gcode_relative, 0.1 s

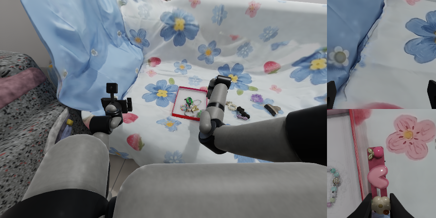R 646 -266 98, 53 -22 -82, -41 -91 -2, 17. L 540 272 181, 93 1 -37, 1 -100 0, 89. Base. Camera 60 62 617, 69 -1 -72, -1 -100 1

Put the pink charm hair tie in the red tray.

T1 G91 G1 X5.6 Y9.0 Z-4.3 A-0.5 B-0.5 C1.5 S0.0
